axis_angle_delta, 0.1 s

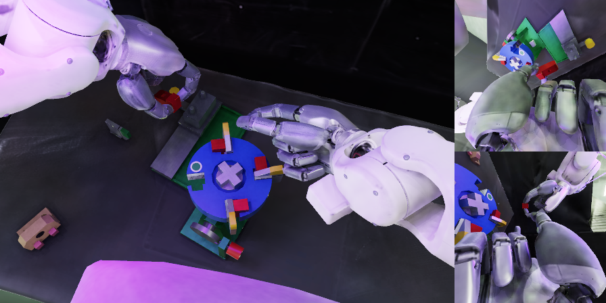R 441 35 303, -8 98 -21, -53 14 84, 41, tips -48 -68 201, -44 -116 201, -21 -75 99, -2 -79 92, 15 -87 82. L 459 152 285, -14 -11 -98, 96 -25 -10, 15, tips -42 85 194, -42 110 196, -20 75 102, 0 77 96, 19 83 84. Camera 187 3 796, 38 9 -92, 24 -97 0

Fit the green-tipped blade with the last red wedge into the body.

right position: 0.1 0.1 0.2; rotation: 0.24 0.69 -0.68 2.2; gripper: 4.3; index: 0.0 0.0 0.0; little: 0.0 0.0 0.0
left position: 0.5 -0.6 1.0; rotation: -0.02 0.26 0.97 2.1; gripper: 0.0; index: 0.0 0.0 0.0; middle: 0.0 0.0 0.0; ring: 0.0 0.0 0.0
